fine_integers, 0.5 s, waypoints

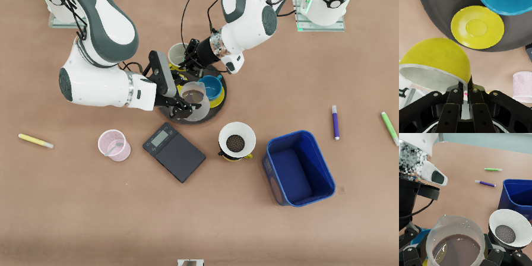R 504 9 266, -24 77 -59, 95 31 1, 74. L 351 -37 168, -7 -66 -75, 97 12 -19, 7. Camera 880 28 1038, -32 -1 -95, -1 100 0
50402,854,26580,-13419,-18637,-6943,7390,35073,-3699,16806,16625,20254,-8256,732

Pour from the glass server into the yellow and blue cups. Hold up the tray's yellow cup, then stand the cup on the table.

51173,1431,26155,-13442,-18145,-7086,3421,29128,-17385,13661,17226,19942,-8339,26
